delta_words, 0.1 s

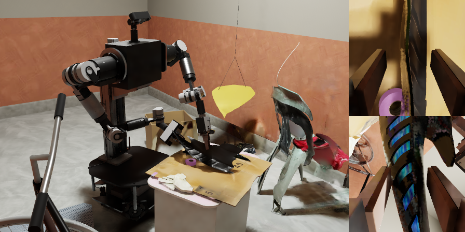R 38 764 1702, 44 -2 -90, 60 -74 31, 28. L 184 776 1635, 18 90 -40, -32 -33 -88, 36. Camera 902, 0 34 94, 100 0 0

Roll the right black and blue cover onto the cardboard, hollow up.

R left 1 down 1 tipaway 0 close 28 L right 1 down 3 near 1 close 36
